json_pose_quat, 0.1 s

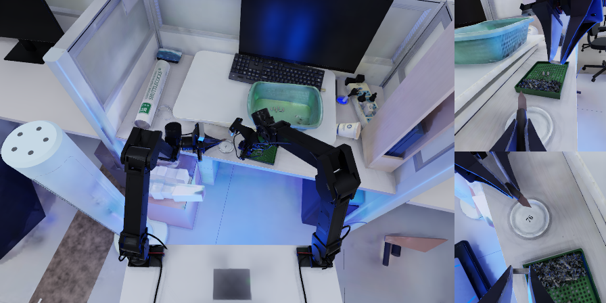R 395 -42 27, 28 48 -83, 85 -52 -2, 16. L 435 56 -8, 14 -99 -10, -99 -13 -7, 11. Camera -134 29 873, 51 -2 -86, 0 -100 2
{"right": {"position": [0.395, -0.042, 0.027], "rotation": [0.148, -0.835, -0.467, -0.249], "gripper": 0.016}, "left": {"position": [0.435, 0.056, -0.008], "rotation": [0.422, 0.542, -0.504, 0.523], "gripper": 0.011}}

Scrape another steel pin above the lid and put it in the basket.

{"right": {"position": [0.403, -0.018, 0.033], "rotation": [0.127, -0.855, -0.448, -0.229], "gripper": 0.000}, "left": {"gripper": 0.000}}
